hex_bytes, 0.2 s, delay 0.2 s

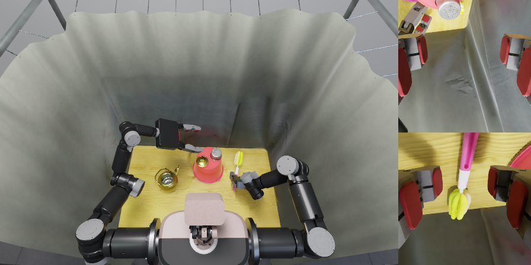R 251 1388 569, -5 82 57, -99 -12 8, 70. L -5 1063 645, 77 60 21, -8 -24 97, 106. Camera 1445, 0 84 55, 100 0 0

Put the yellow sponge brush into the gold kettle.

79D80B87B8968E18C0A88800800800800800800004
